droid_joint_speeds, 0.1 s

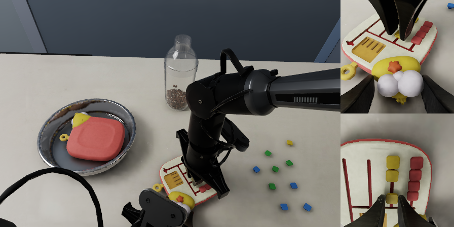R joints 46 114 -70 7 58 99, 248 -66 36, -4 1 -100, -87 -49 3, 13. L joints -82 121 -35 -63 -52 8, 179 -24 23, 74 -42 -52, -49 -87 1, 54. Camera 0 7 509, 68 -2 -73, 3 -100 4

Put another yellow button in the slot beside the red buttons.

[-0.11, -0.03, 0.04, -0.02, 0.00, -0.10, 1.00, 0.00, 0.00, 0.00, 0.00, 0.00, 0.00, 0.87]
